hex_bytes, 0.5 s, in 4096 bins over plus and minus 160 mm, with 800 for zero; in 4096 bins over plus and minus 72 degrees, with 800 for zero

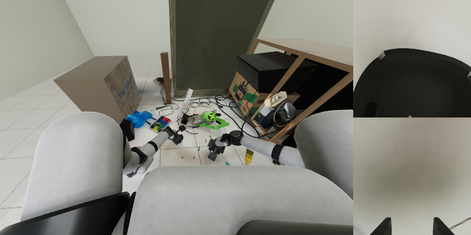R 263 684 324, 0 100 0, -84 0 55, 27. L 11 730 457, 36 90 24, 56 -1 -83, 65. Base. Camera 771, 0 71 70, 100 0 0

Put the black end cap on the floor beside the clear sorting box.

800800800800800800B5360B65380A8287EE7AA521800800800
